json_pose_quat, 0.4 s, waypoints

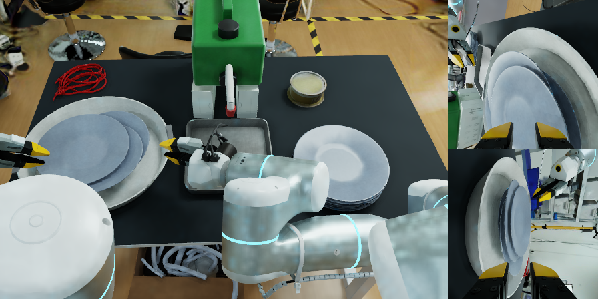R 645 159 120, 40 86 -32, 14 29 95, 25. L 636 465 106, 30 -72 -63, -25 58 -77, 24. Camera 57 38 845, 63 -2 -78, -2 -100 1
{"right": {"position": [0.645, 0.159, 0.120], "rotation": [0.123, 0.179, 0.793, 0.570], "gripper": 0.025}, "left": {"position": [0.636, 0.465, 0.106], "rotation": [0.081, -0.180, 0.886, -0.420], "gripper": 0.024}}

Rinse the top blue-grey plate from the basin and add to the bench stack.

{"right": {"position": [0.645, 0.185, 0.120], "rotation": [0.113, 0.163, 0.799, 0.567], "gripper": 0.024}, "left": {"position": [0.638, 0.481, 0.105], "rotation": [0.070, -0.184, 0.904, -0.378]}}
